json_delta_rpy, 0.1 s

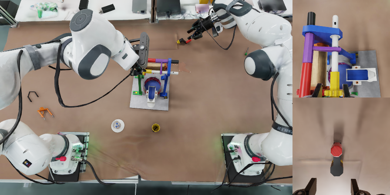R 754 -260 86, 3 68 -73, -100 3 -1, 51. L 344 55 342, 15 -42 -89, -98 9 -20, 30. Camera -10 28 930, 33 2 -94, 0 -100 -3

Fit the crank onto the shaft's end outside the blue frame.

{"right": {"position": {"x": 0.3, "y": 2.6, "z": -3.4}}, "left": {"grip": 0.34}}
